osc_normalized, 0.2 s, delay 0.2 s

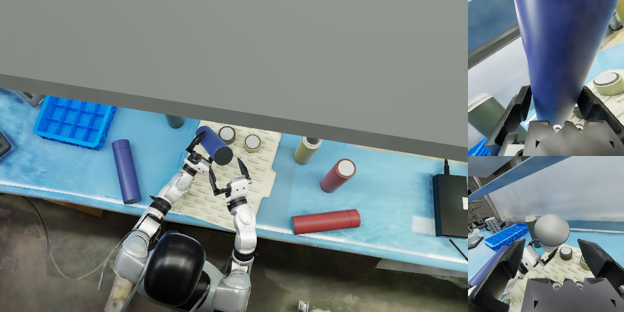R 342 -5 220, 80 60 -2, 59 -79 -18, 85. L 435 70 134, 92 -31 24, -11 -79 -61, 62. Camera 53 -124 1328, 28 9 -96, 30 -95 0

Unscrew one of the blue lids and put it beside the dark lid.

[0.030, 0.022, -0.006, 0.008, 0.003, -0.004, 0.00, 0.000, 0.001, -0.002, 0.000, 0.000, 0.000, 0.50]
